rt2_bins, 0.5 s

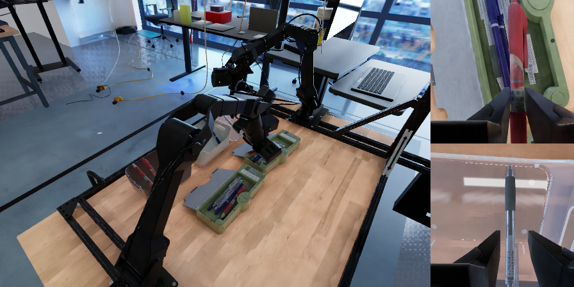R 209 -175 96, 8 -1 -100, -4 100 -1, 21. L 15 -54 96, -4 -42 -91, -94 31 -11, 10. Camera -258 517 629, 49 -59 -64, -77 -63 0

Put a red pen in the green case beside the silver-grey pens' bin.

0 129 128 128 127 129 128 188 125 104 124 121 150 163 255
